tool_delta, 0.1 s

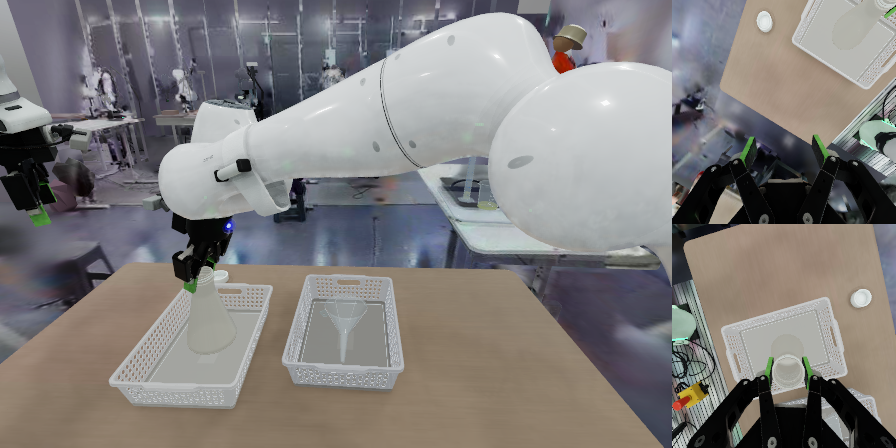R -268 352 557, -32 94 10, 31 0 95, 49. L -554 228 595, 0 99 17, 49 15 -86, 88. Camera 532, 0 39 92, 100 1 0

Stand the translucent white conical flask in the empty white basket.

R499500504500500500460 L500500500
